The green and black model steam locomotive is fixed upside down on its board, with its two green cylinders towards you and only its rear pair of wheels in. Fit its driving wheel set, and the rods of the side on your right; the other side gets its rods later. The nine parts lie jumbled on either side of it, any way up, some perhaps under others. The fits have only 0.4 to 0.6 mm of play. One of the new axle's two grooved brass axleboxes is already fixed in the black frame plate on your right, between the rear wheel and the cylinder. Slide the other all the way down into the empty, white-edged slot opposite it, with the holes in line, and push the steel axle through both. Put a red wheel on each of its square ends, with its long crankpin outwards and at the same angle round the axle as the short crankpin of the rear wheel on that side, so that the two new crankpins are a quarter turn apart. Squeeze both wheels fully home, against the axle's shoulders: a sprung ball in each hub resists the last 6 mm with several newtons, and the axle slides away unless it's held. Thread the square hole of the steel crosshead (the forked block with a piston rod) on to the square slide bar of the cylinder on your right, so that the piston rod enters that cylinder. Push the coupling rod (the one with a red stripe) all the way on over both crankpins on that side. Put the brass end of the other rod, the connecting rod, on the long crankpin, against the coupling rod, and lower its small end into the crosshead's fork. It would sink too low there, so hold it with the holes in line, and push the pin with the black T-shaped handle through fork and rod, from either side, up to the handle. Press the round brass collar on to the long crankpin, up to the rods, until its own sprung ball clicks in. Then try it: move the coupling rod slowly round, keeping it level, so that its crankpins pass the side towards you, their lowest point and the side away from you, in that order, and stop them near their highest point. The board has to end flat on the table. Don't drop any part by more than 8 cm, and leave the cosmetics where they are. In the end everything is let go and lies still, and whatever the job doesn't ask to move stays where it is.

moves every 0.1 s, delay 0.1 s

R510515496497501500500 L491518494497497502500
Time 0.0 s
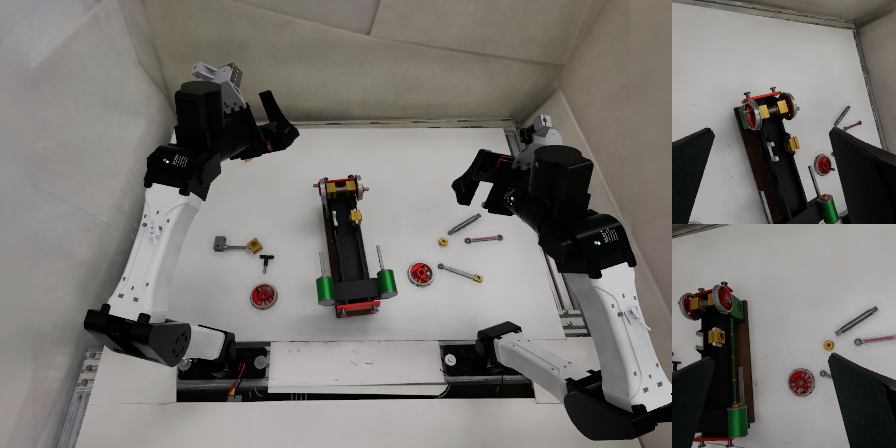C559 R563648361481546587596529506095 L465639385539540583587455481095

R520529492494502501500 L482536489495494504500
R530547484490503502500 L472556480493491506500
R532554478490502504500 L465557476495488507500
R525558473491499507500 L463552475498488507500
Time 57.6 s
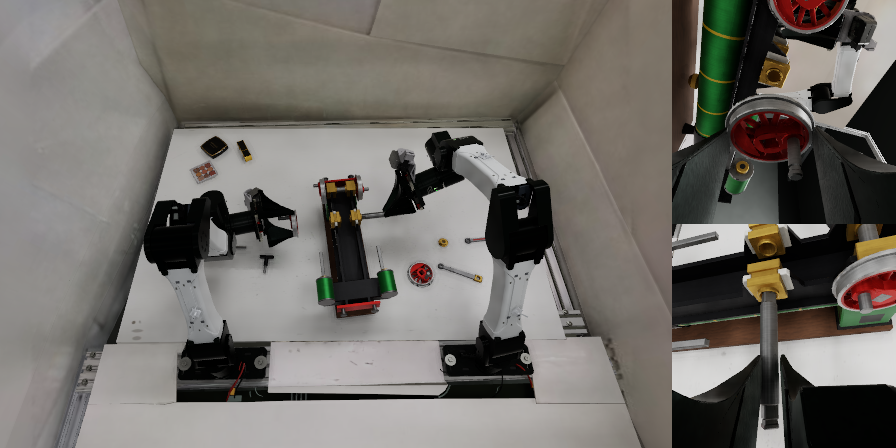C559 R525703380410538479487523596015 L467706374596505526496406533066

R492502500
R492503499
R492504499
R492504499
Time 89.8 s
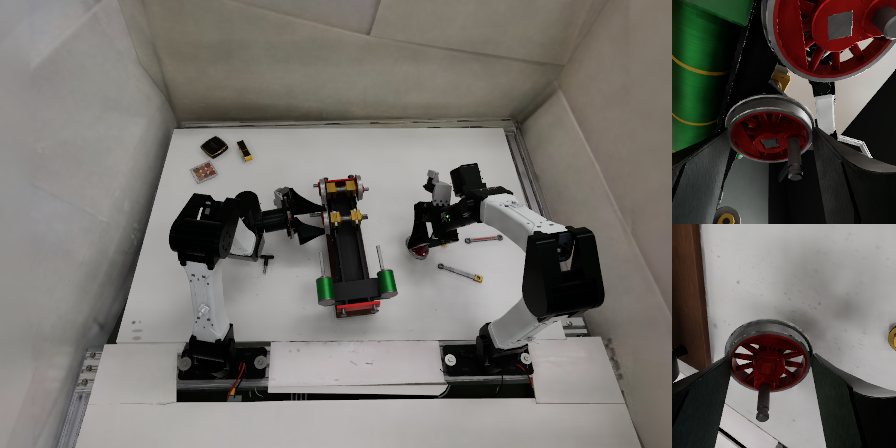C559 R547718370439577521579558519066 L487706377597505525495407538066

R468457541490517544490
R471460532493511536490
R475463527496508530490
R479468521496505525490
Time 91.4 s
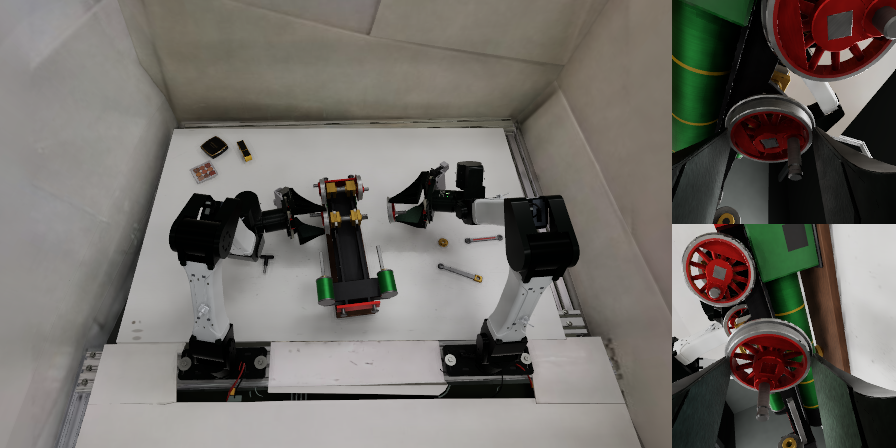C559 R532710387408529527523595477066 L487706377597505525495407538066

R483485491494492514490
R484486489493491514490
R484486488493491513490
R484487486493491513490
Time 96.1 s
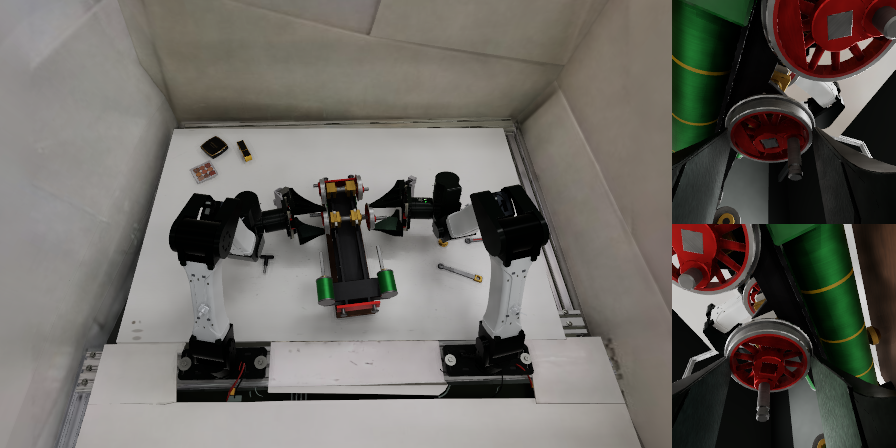C559 R518707380401509509505592461066 L487706377597505525495407538066

R495501502
R495501501
R495501500
R495501499
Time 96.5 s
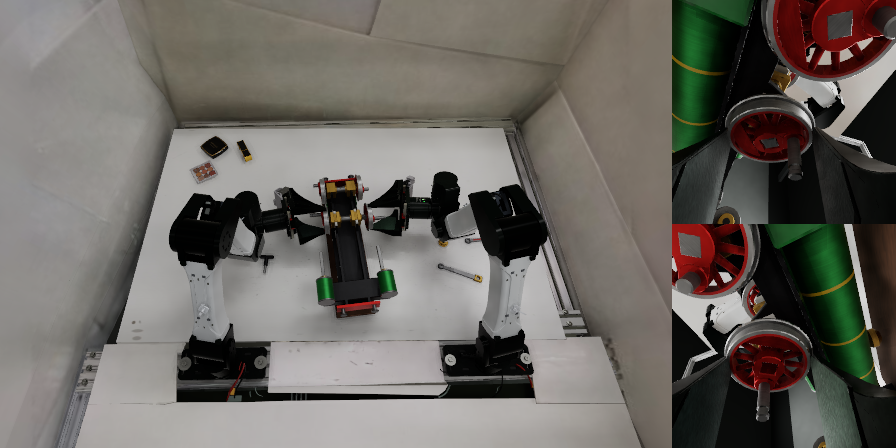C559 R517707380401509509505592461066 L487706377597505525495407538066

R494501498
R493500498
R493500498
R494500499
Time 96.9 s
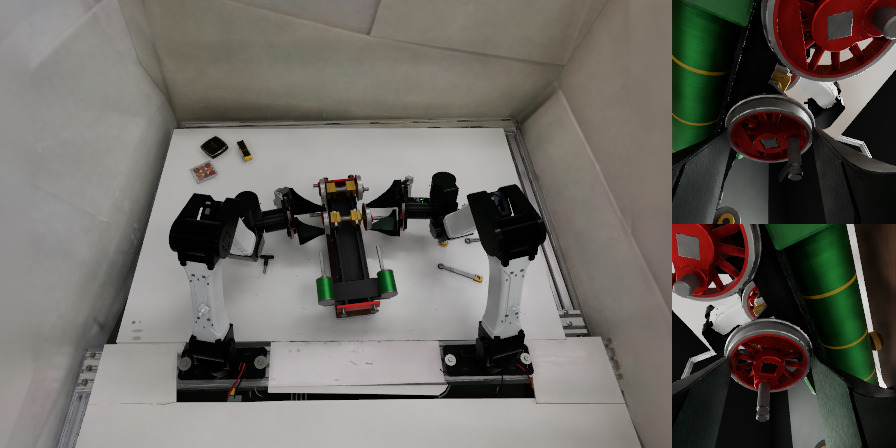C559 R515707380401509509505592462066 L487706377597505525495407538066

R496500500
R497500500
R497500500
R496500500
R494500500
R500500500
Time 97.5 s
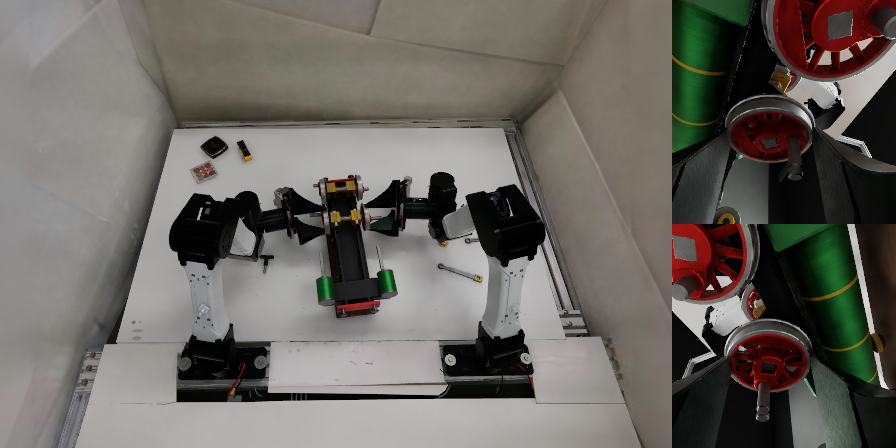C559 R514707380401509509505592461066 L487706377597505525495407538066

R500500500
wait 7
R499500500 L502500500
R498500500 L504500501
R496500501 L505500501
R495500501 L506500501
R494500501 L507500501
R493501501 L509500501
R492501501 L510500502
R491501501 L510500502
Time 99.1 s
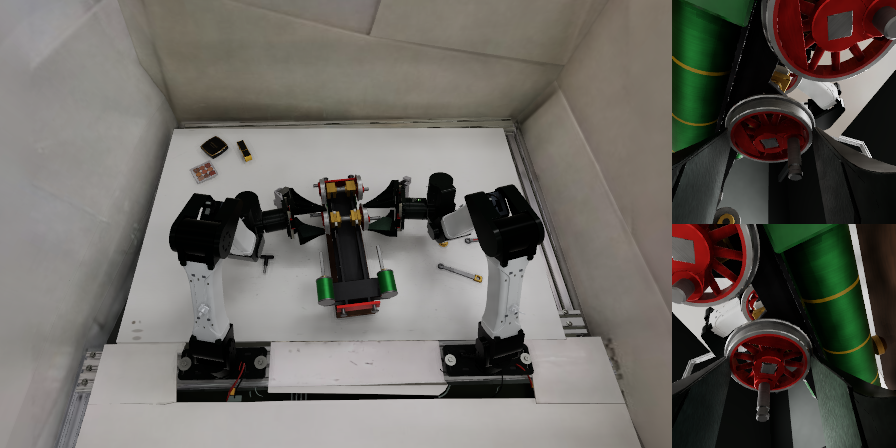C559 R514707380401509509505592462066 L487706377597505525495407538066

R491500501 L511500502
R491500501 L511500502
R491500501 L512500503
R491500500 L512500503
R491500501 L512500503
R491500500 L512500503
R491500501 L513500503
R491500501 L513500503
R491500501 L513500503
R491500500 L513500503
R491500501 L513500503
R500500500 L500500500
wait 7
R499500501500500500524 L501500500500500500524
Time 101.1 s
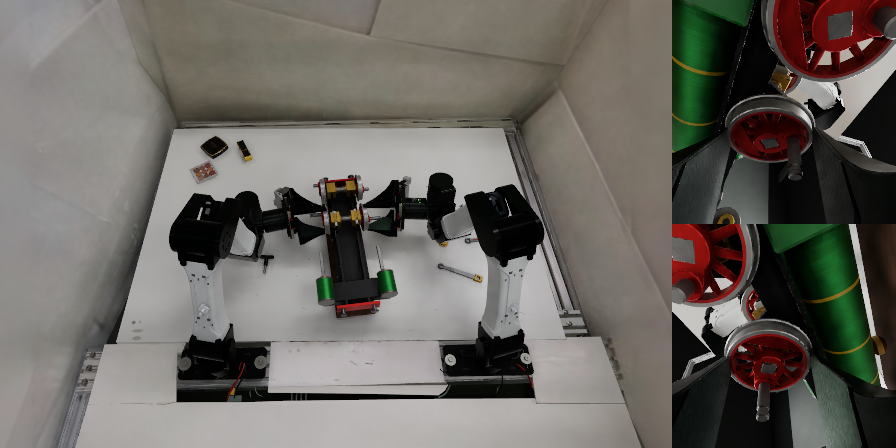C559 R514707380401509509505592462066 L487706377597505525495407538066

R500500501500500500524 L500500500500500500524
R500500501500501500522 L500500500500500500521
hold
L499503501
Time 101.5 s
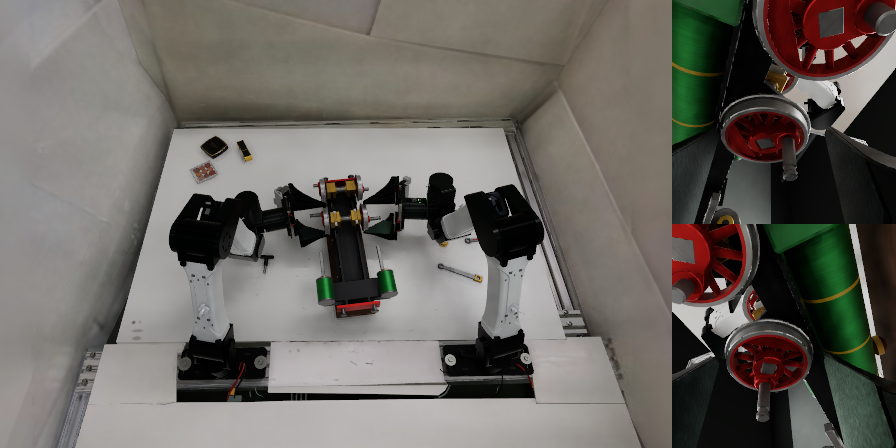C559 R514707380401509509505592462089 L487705377597504525494407536088

L498503501
R514499499 L485503499
R527498498 L471502496498499501500
R539498511497508497460 L465498510502493504500
R547498522495515494460 L463495525505487508500
R552499539491526487460 L469493539510483516500
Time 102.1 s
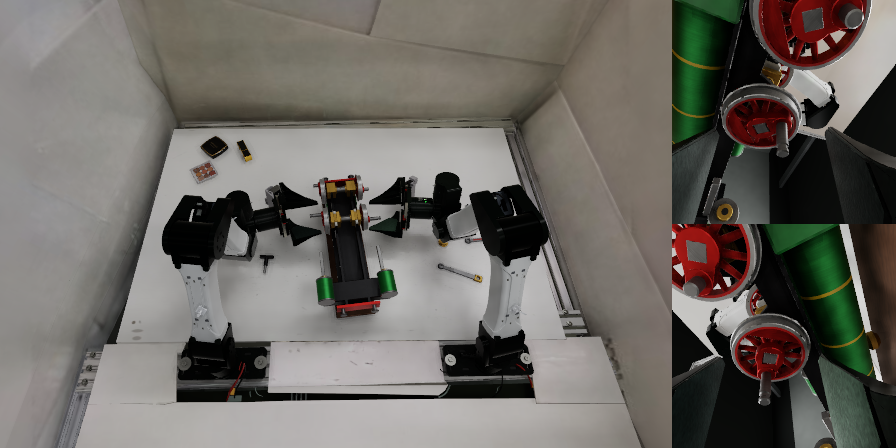C559 R522707384402510516503591460051 L479703379595505532493406534088

R555504550487534480474 L474496549511479523500
R564514550481540473479 L469505551511477532500
R574520547478543469489 L461517547509476539500
R584527525474541465500 L449533537505478548500
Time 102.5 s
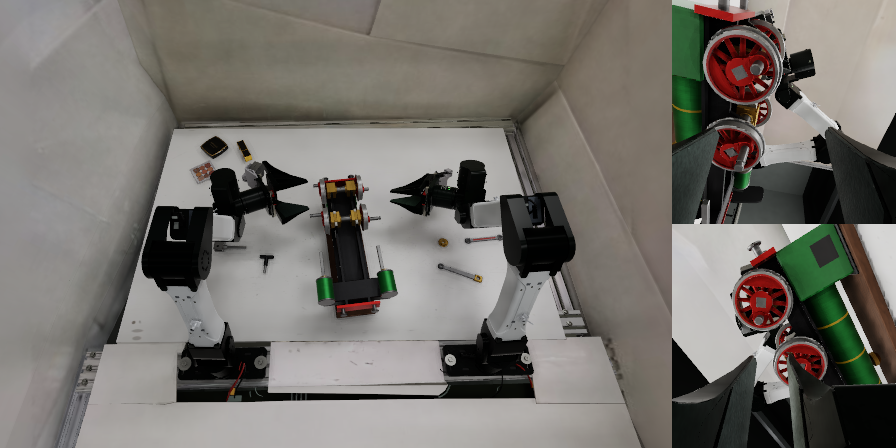C559 R538705399417531546504586449026 L472696393583517552509402517088

R590532506471538463500 L440542528502480555500
R591532481467532461500 L432545512498485560500
R590530464465527461500 L427544497495490563500
R587528449462523461500 L422538476490498564500
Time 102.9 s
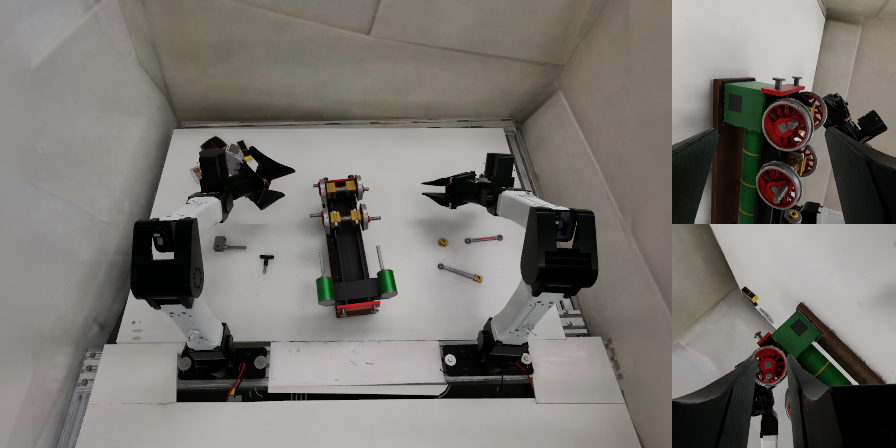C559 R559710403448562559508572431026 L459700401559545567546413517088

R585528439460520462500 L419531459486504565500
R581532434457518461500 L419519442480511562500
R578535432454516460500 L419510431476516559500
R570533439456512461500 L427502427474519552500
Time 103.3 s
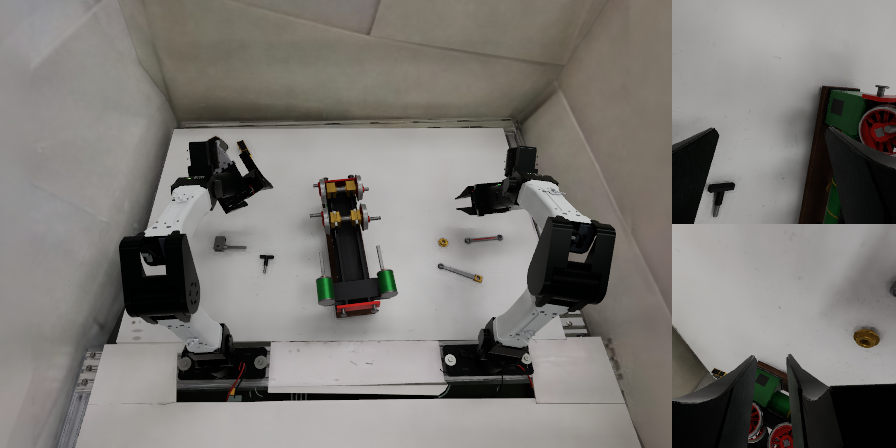C559 R585716391491592539511540409026 L438704392520577561589460522088

R563533446457508462500 L434498426472520545500
R545528456466505473500 L455501442477515531500
R529518464476502483500 L471503460482510519500
R516507473485501490500 L483505476488506510500
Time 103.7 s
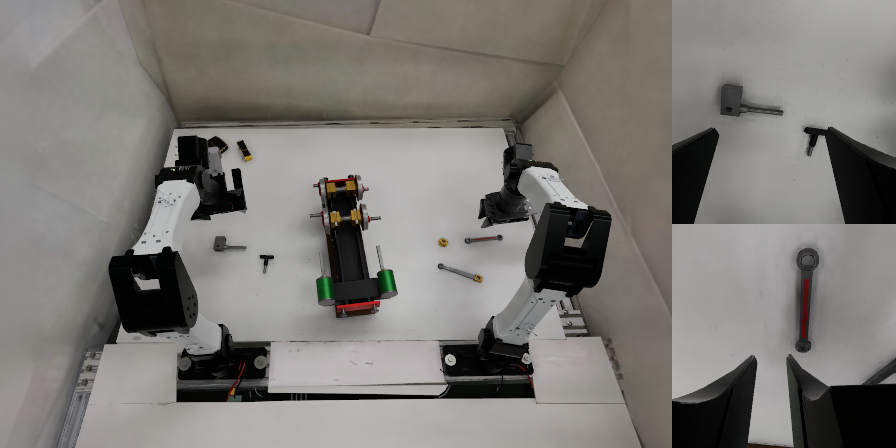C559 R597723383518597513511511401026 L425703378500589546599493514088

R510501481490500494500 L489504486492504505500
R507501484491499496500 L492502492495502503500
R506501486492499497500 L493501494496501502500
R504502488493499498500 L495501496496501502500
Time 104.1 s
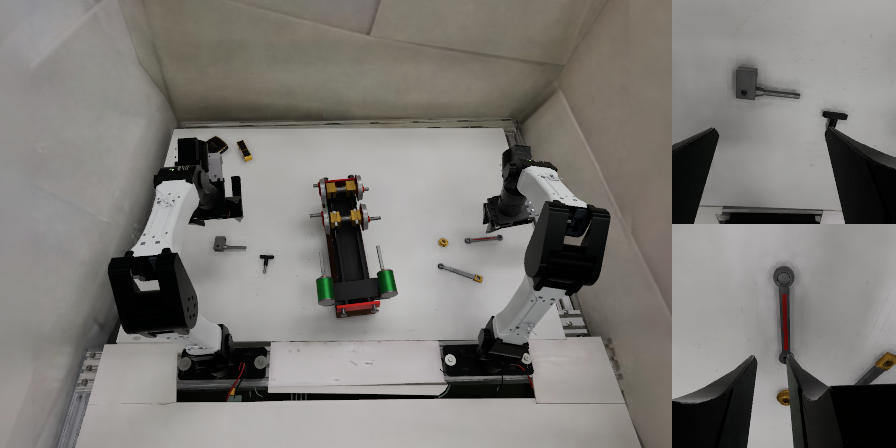C559 R600723380524597507511505401026 L423703374497592540599499510088

R502503490495500499500 L497501497
R501503494497500500500 L499503499
R501502497 L500505499
L501505500
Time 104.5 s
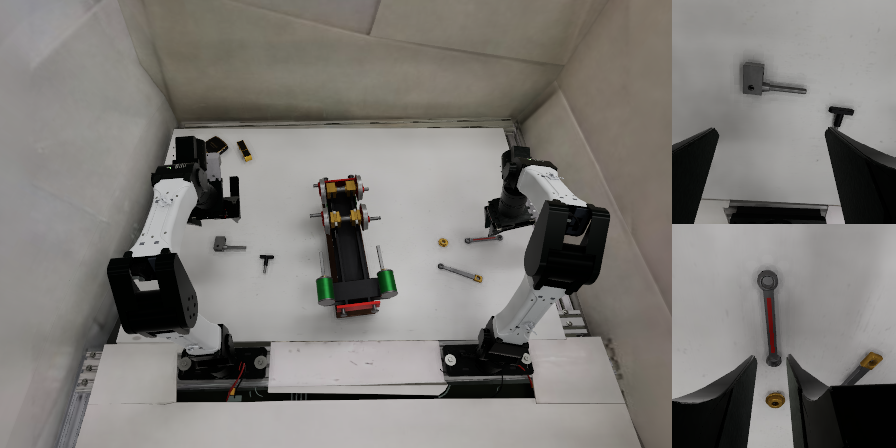C559 R601723378525597503512500401026 L422703374496592538600501509088

L501503500
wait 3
R502514501
R504527502
R504532501
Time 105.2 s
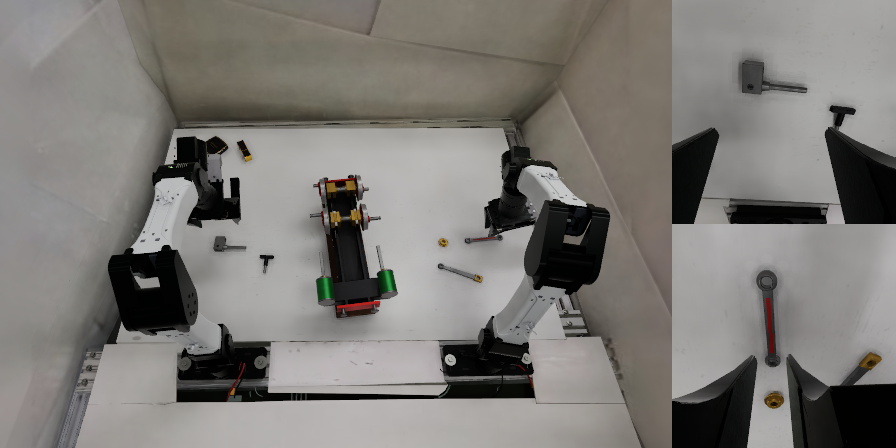C559 R601725378525597503512500401026 L422703374496593537600501509088

R504531502
R504521505
R503514507504501499500
R503509506503501499500
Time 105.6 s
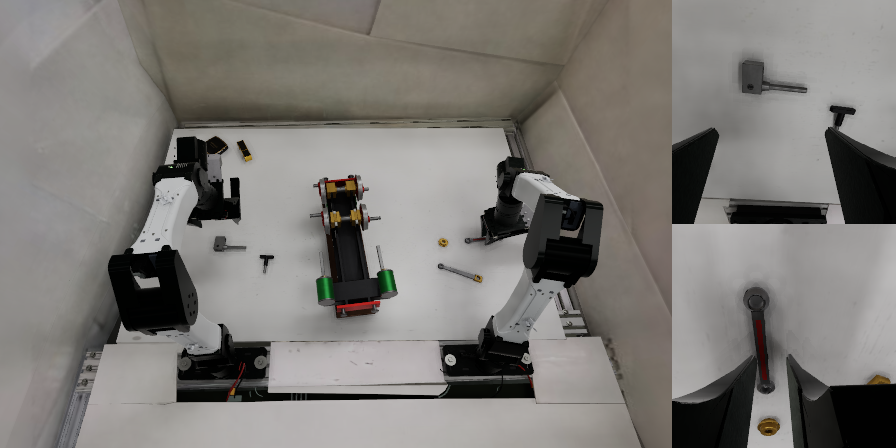C559 R601733377525597501512498401026 L422703374496593537600501509088

R502506504
R502504503
R502503502
R502503501
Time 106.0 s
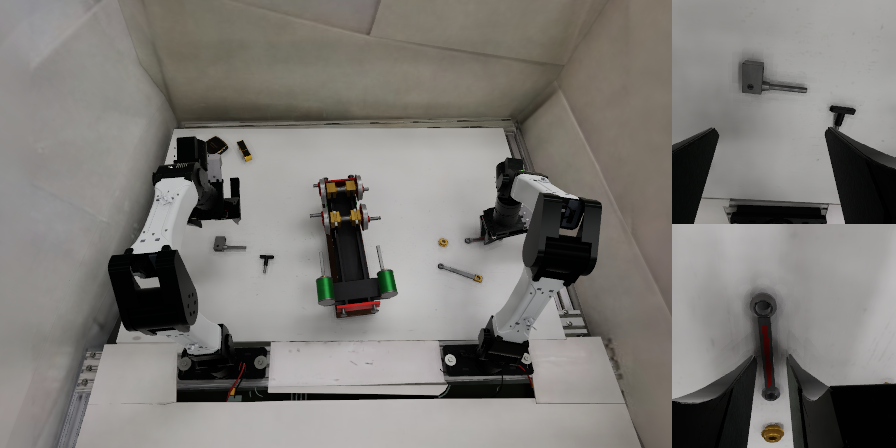C559 R601734378525597502512499401026 L422703374496593537600501509088

R502502501
R502502500
R501502500
R501501499
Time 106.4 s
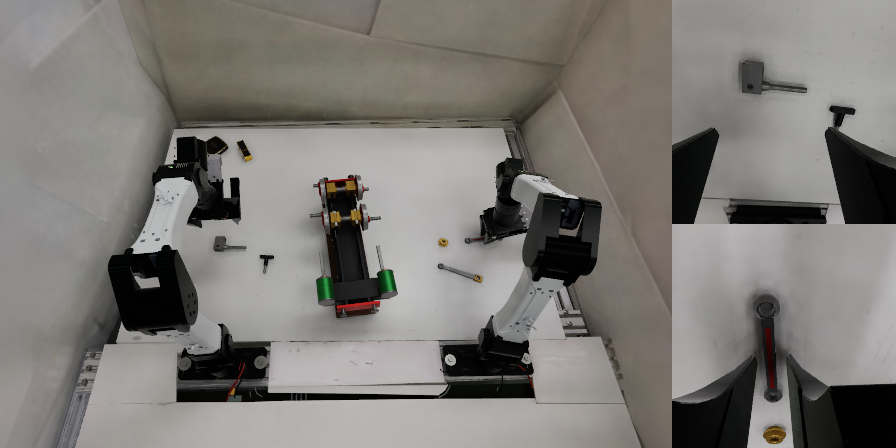C559 R601735378525597503512499401026 L422703374496593537600501509088

hold
hold
R501500500500501500475
R501500500500501500475
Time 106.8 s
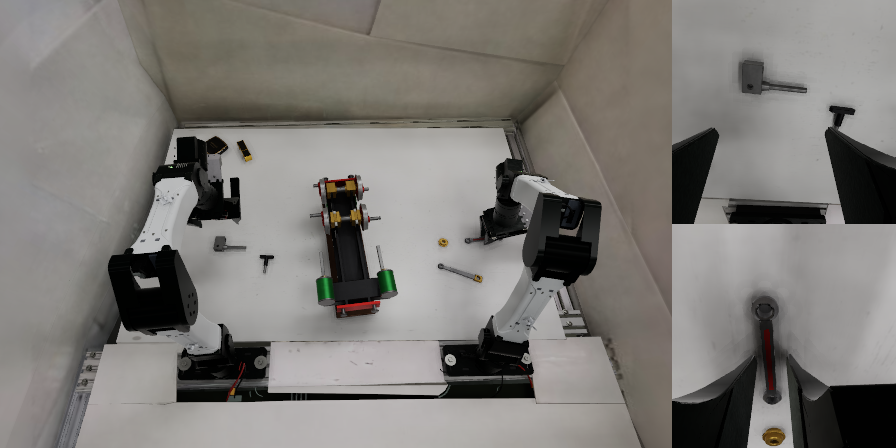C559 R602735378525597503512499401021 L422703374496593537600501509088

R500500500500501500484
R500500500500501500492
R500500500500500500493
R500500500500500500493
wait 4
R499485500501500501493
R499470500
R489459512511499509493
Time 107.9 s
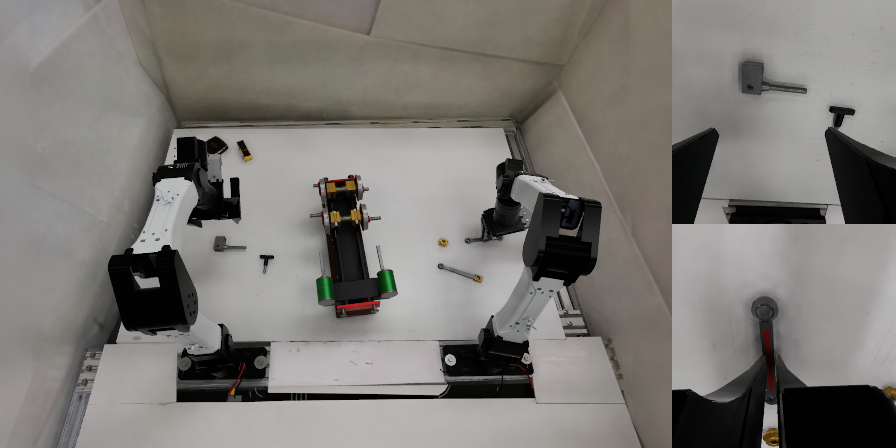C559 R602735378525597502512499401008 L422704374496593537600501509088

R480449525521498516493
R464444542534493525493
R452444554542489532493
R438451564546482535493
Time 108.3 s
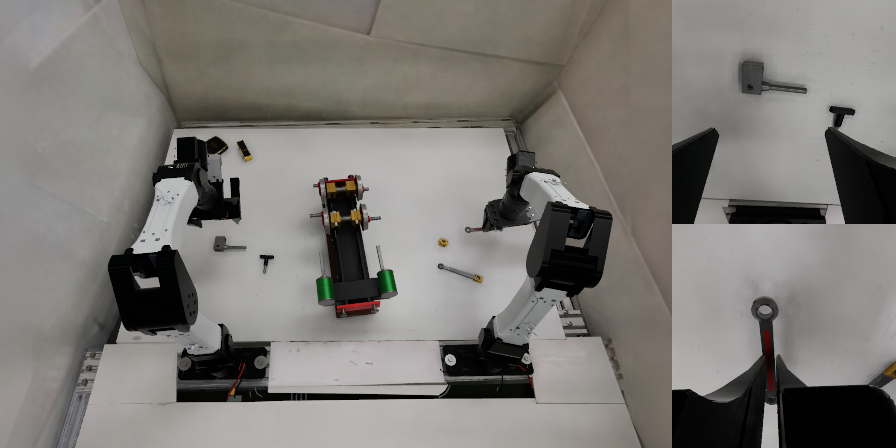C559 R598725383514598517510516402008 L422704374496593537600501509088

R429457568547477536493
R423456571548473535493
R419452572550471534493
R410451563549466535493
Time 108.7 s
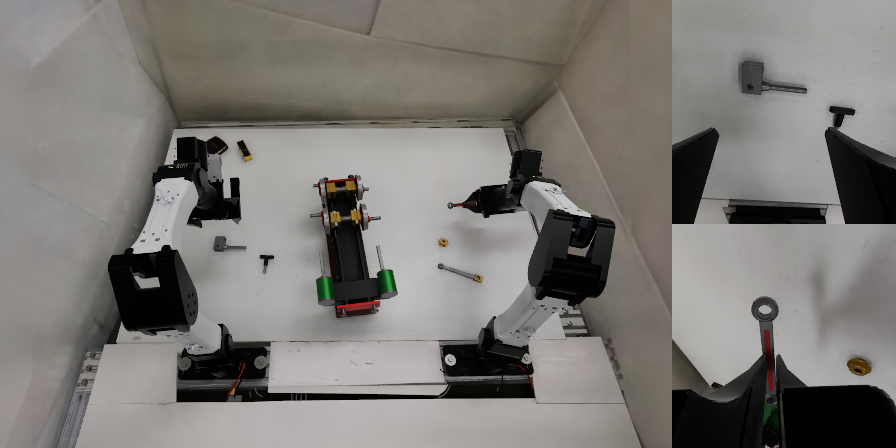C559 R583718399482584551511553416008 L422704374496593537600501509088

R406451551548463535493
R406449526546458534493
R408445506546454532493
R414446478545449528493
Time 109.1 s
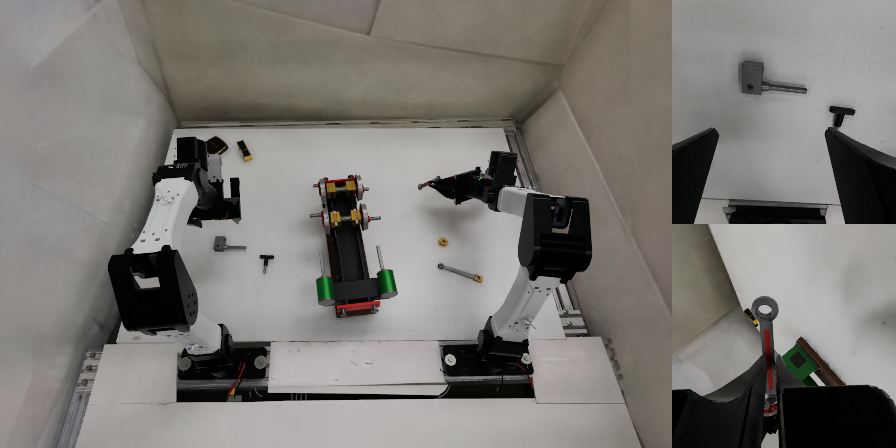C559 R557714413440548564508584446008 L422704374496593537600501509088

R419450458545446526493
R431461439541445520493
R442471429539446516492
R457477436532456511493
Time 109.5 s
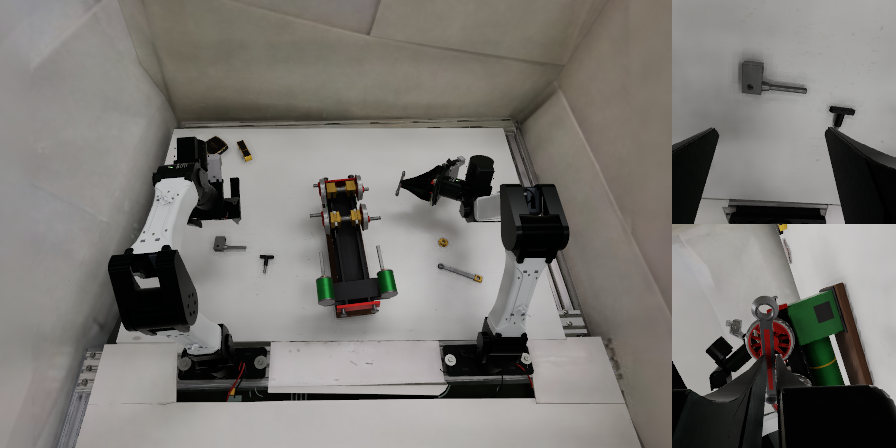C559 R537708403410514541503597475008 L422703374496593537600501509088

R467480447527466507493
R473483461520477504493
R474485472515484502493
R480489480511489501492
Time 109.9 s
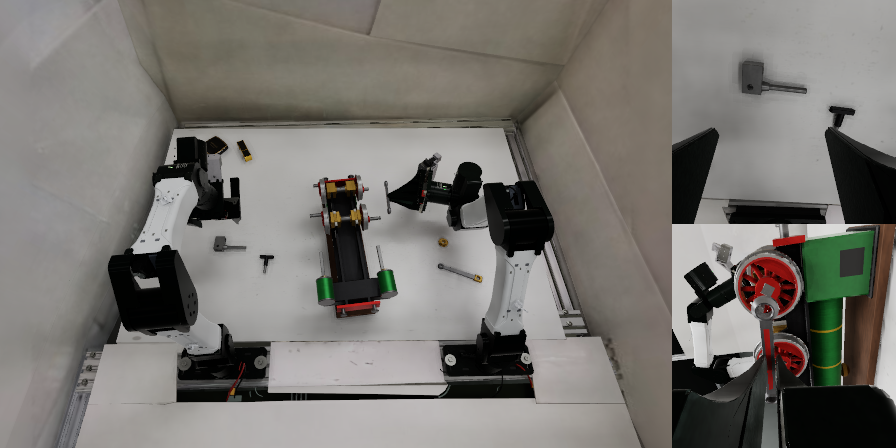C559 R529705394402502521501600492008 L422703374496593537600501509088

R487492484508491501493
R493493488507493501492
R495494489507494501492
R495495489506494500493
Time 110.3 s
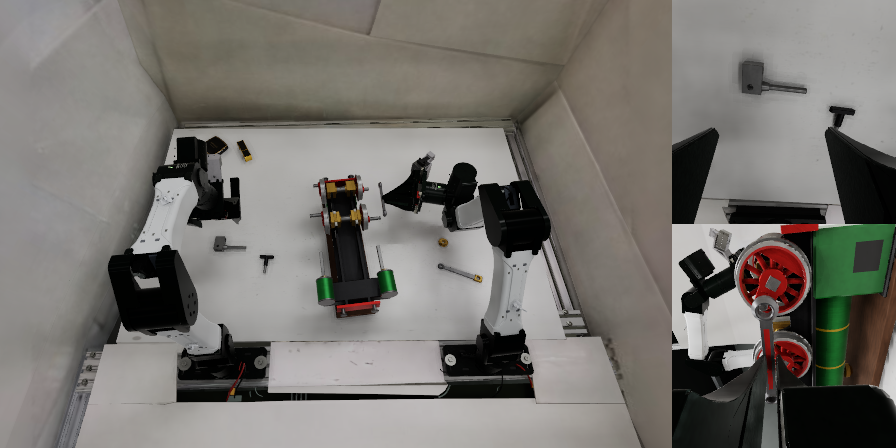C559 R526704392402501519500600494008 L422703374496593537600501509088

R495495489506494500493
R495496490505494500493
R496496492505495500493
R498497495504497500493
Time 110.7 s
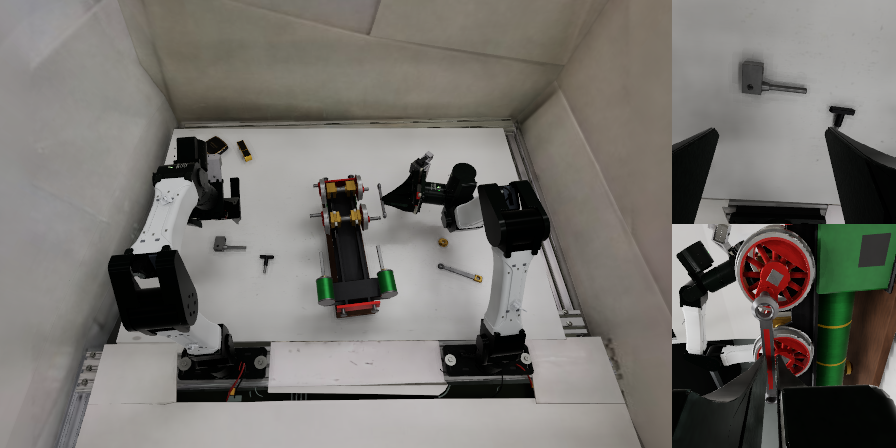C559 R525704390401501515500600496008 L422703374496593537600501509088

R499497498503499500493
R500498500
R500498501
hold
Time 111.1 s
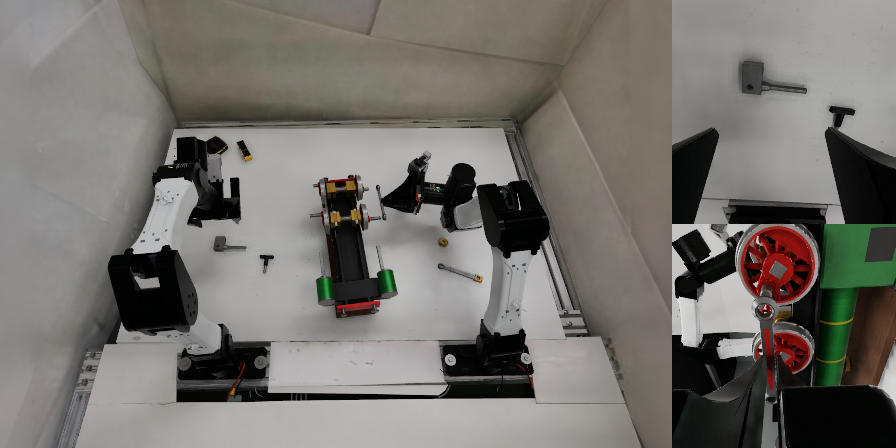C559 R525703390401500514500600499008 L422703374496593537600501509088

hold
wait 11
R498499500501500500493
R495500500
R495501500
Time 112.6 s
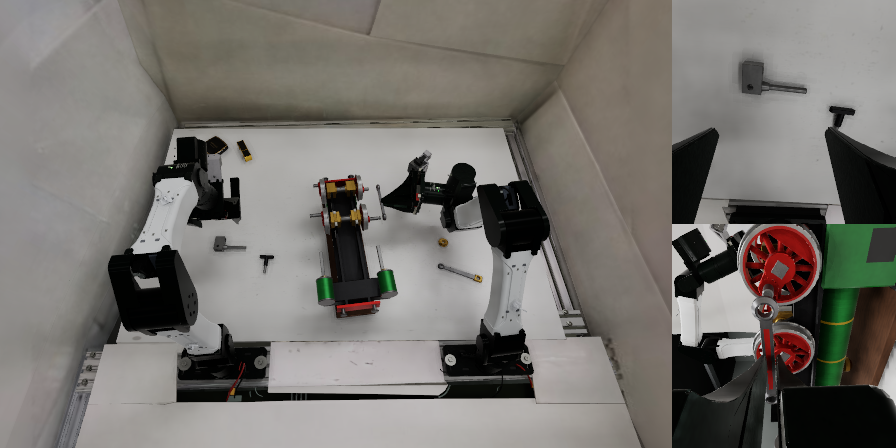C559 R525703389401500513500600499008 L422703374496593537600501509088

R497501501
R499501502
R500501503
R500501503
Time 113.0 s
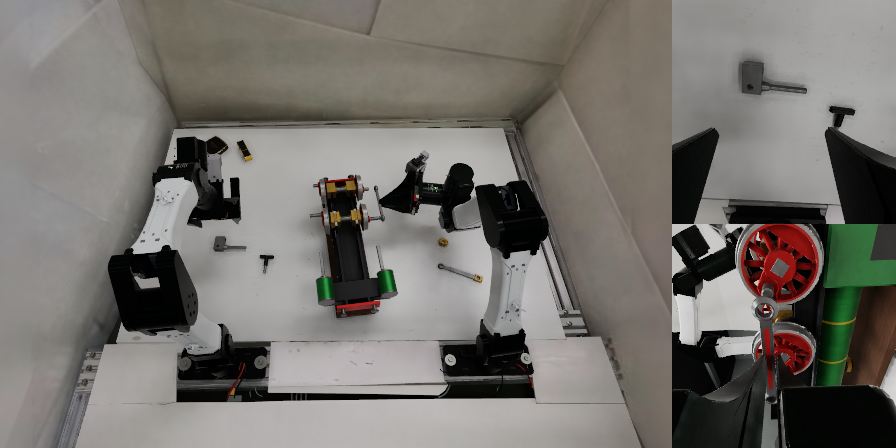C559 R524703389401500513500600499008 L422703374496593537600501509088

R501501503
R500501503
R501501502
hold
hold
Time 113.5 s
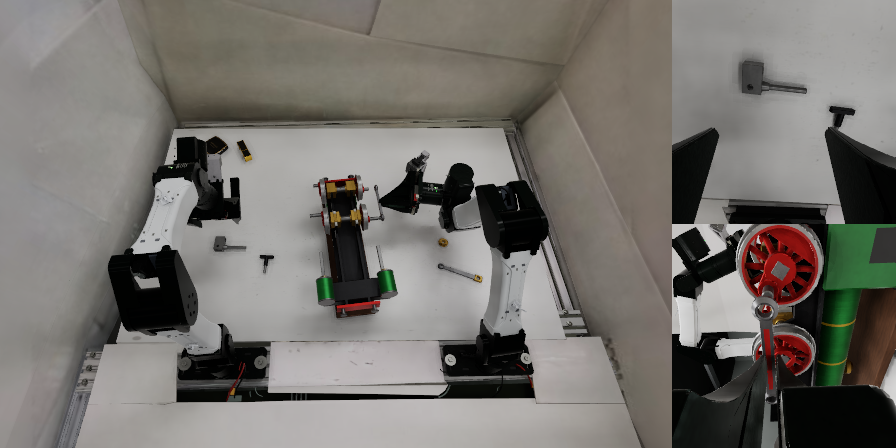C559 R524703389401500513500600499008 L422703374496593537600501509088

hold
R500501501501500501492
R498501501
R497501501
R495503501
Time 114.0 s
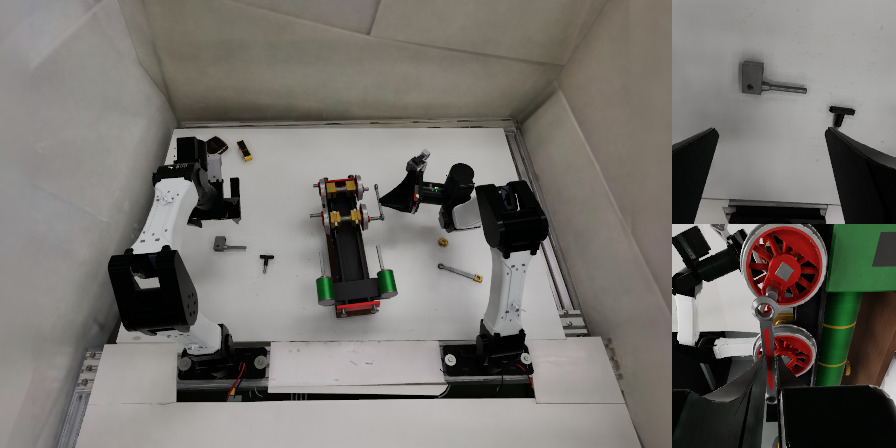C559 R524702389401499514500600503008 L422703374496593537600501509088

R494504500
R492505500497500500492
R492505499497500500492
R493505499496500500492
R493505499496500500492
R493504499496500500492
R493503499497500500492
R494503500496500500492
R494503501497500500492
R495504502497500500492
R495504502497500500492
R495505502497500500492
R496506501496500500492
R496506500497500500492
R496505500497500500492
R496504500497500500492
R496504500497500500492
R496504500496500500492
R496504500497500500492
R496504501497500500492
R500500500500500500492
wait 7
R502501500
R503501501499500500492
R502503500498500500492
R501505500496500500492
R501505500496500500492
R502505500497500500492
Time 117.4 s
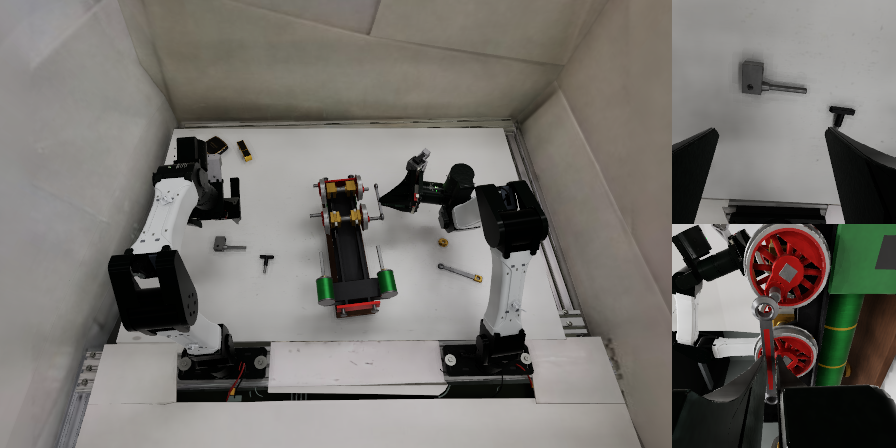C559 R524702389401499514500600503008 L422703374496593537600501509088

R502504500497500500492
R501504500
R501504500
R502504500
R502504500
R501503500
